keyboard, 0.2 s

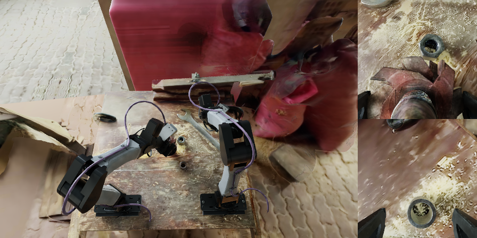R 197 914 500, 34 87 36, 71 0 -70, 64. L -51 879 373, 42 82 39, 69 -1 -73, 86. Camera 977, 1 87 49, 100 -1 0

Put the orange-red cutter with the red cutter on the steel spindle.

R> x1 L> f5 x41
